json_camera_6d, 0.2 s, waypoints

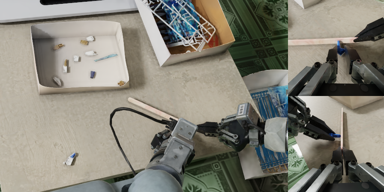R 122 76 999, -92 -4 39, 28 -78 56, 4. L 82 78 984, 21 -33 92, 89 45 -4, 14. Camera 855, 22 -51 -83
{"right": {"position": [0.122, 0.076, 0.999], "rotation": [-0.284, -0.620, -0.731, 0.277, -0.783, 0.557], "gripper": 0.004}, "left": {"position": [0.082, 0.078, 0.984], "rotation": [0.402, -0.831, -0.386, 0.892, 0.451, -0.042], "gripper": 0.014}}

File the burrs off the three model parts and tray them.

{"right": {"position": [0.122, 0.076, 0.998], "rotation": [-0.283, -0.624, -0.728, 0.272, -0.780, 0.563], "gripper": 0.000}, "left": {"position": [0.054, 0.069, 0.985], "rotation": [0.404, -0.830, -0.384, 0.890, 0.454, -0.044], "gripper": 0.000}}
